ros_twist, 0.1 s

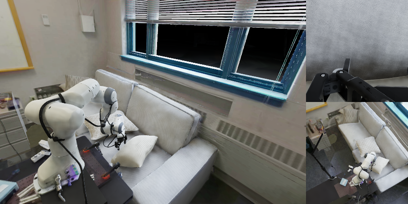R 483 264 38, -1 -9 -100, 96 29 -4, 87. Camera -98 -675 1058, 65 62 -44, 71 -70 5

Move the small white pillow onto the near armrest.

twist: {linear: {x: -0.065, y: -0.079, z: -0.001}, angular: {x: -0.14, y: 0.14, z: 0.70}}
gripper: {position: 0.087}
